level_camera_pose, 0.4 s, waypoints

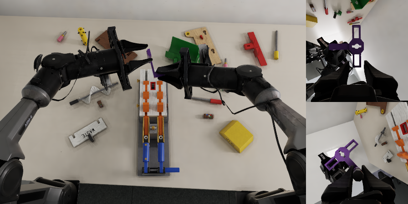R 21 584 326, -93 27 23, 16 90 -40, 16. L -27 528 351, 91 24 34, -26 -33 91, 31. Camera 840, -1 93 38, 100 1 0
R505646332407527523516590460016 L493632338591524534474467591031

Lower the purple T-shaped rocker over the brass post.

R505646332406527523516590460002 L486630335591524534474466591032
